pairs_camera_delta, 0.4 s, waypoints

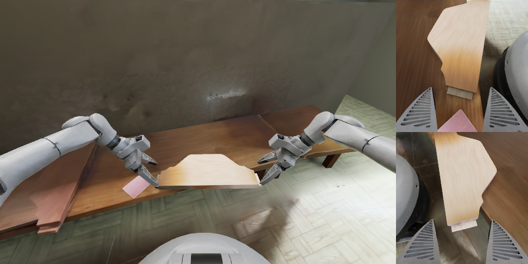R 301 191 763, -48 65 58, 22 -55 80, 119. L -203 196 758, 48 64 59, 25 55 -80, 119. Base. Camera 676, 0 -81 -59

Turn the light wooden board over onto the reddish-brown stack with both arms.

R: position x=-18 y=+26 z=+13 rotation rx=-0.8 ry=-0.4 rz=+0.0 | L: position x=+16 y=+24 z=+13 rotation rx=-0.6 ry=+0.3 rz=+0.0 grip=-1 | base forward=+0 left=+0 turn_left=+0.0
